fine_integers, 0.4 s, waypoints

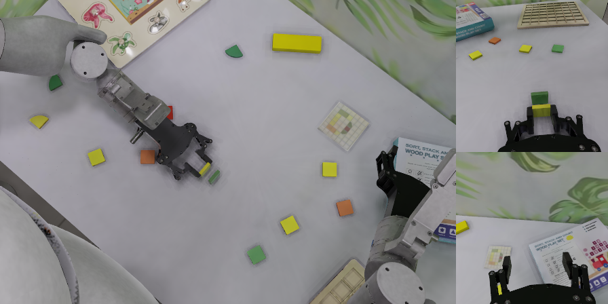R 462 -205 193, 80 16 -57, 17 -98 -3, 71. L 289 73 20, -1 -93 -38, -100 1 0, 24. Camera 166 -95 1004, 17 14 -98, 63 -77 0
46243,-20514,19307,-26834,-2101,-13937,7060,28929,7318,1997,14802,-14910,9985,2388

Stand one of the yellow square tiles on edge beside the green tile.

46243,-20514,19307,-26834,-2101,-13937,7060,28912,7252,1996,14803,-14901,9967,1644
